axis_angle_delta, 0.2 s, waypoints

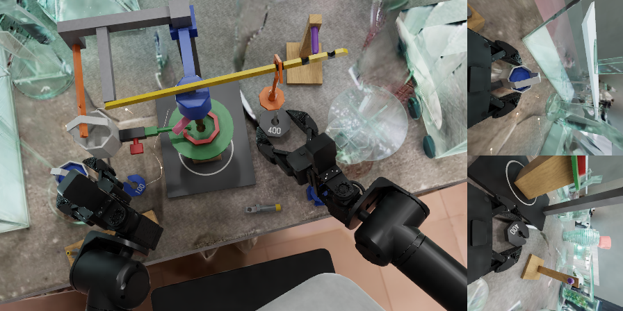R 473 -136 23, 86 28 -44, 31 -95 1, 69. L 443 303 39, 61 55 -57, 66 -75 -1, 69. Camera 200 16 977, 22 -5 -97, -23 -97 0

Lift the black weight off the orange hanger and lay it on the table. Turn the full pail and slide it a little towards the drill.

right position: 0.5 0.1 -1.5; rotation: 0.73 -0.67 -0.12 0.8; gripper: 2.8
left position: -0.1 0.0 -0.1; rotation: -0.45 0.86 0.26 0.1; gripper: 2.8
